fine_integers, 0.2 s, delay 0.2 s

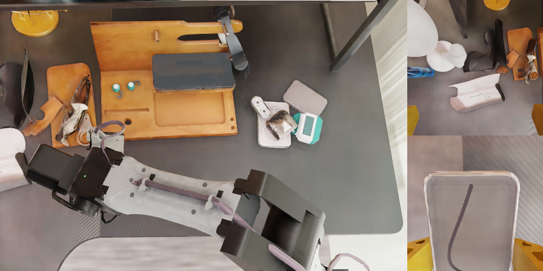R 187 78 51, 22 3 -97, -2 -100 -4, 59. L 271 324 314, 47 0 -88, 3 -100 1, 94. Camera 2 -4 870, 33 -12 -94, -3 -99 11
18658,7778,5145,-30853,351,-3437,5885,27112,32413,31420,30408,498,7655,9400

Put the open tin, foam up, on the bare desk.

17663,6675,1596,-31426,123,-3142,5314,27116,32413,31430,30406,497,7661,9400
